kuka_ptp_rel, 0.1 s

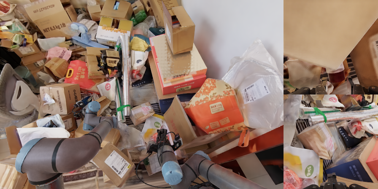R joints 113 -96 149 -191 -115 131, 392 -112 285, 78 -12 -61, 52 -42 74, 0. L joints 76 -46 96 -148 -48 -12, 728 446 87, 27 62 -74, -13 79 61, 38. Camera 138 41 1095, 56 -11 -82, -23 -97 -2

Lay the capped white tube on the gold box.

R: GRIP(0.1)
L: PTP_REL {A1 0.05, A2 0.10, A3 -0.14, A4 0.00, A5 -0.01, A6 0.06}
